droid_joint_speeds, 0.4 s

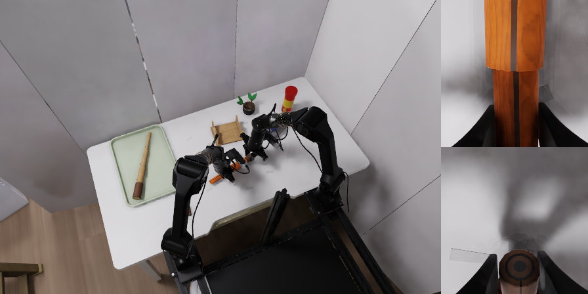R joints 25 116 -64 15 41 89, 301 -122 31, -6 18 -98, -96 -26 1, 26. L joints -43 120 -67 -14 31 46, 272 14 20, 4 -23 -97, -98 -21 1, 27. Camera -333 279 1292, 49 -20 -85, -38 -92 -1

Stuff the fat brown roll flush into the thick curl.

[-0.13, 0.04, 0.05, 0.41, -0.01, -0.47, 0.84, 0.00, 0.00, 0.01, 0.01, -0.01, 0.01, 0.84]
